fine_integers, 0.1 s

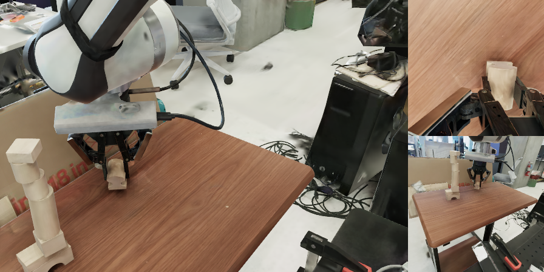R 684 -9 31, 1 -1 -100, 68 73 0, 32. Camera 210 335 481, 52 -65 -55, -78 -63 0
68389,-900,3114,11423,29119,-81,3202

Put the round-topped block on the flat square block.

67235,790,11591,11613,29200,-63,36
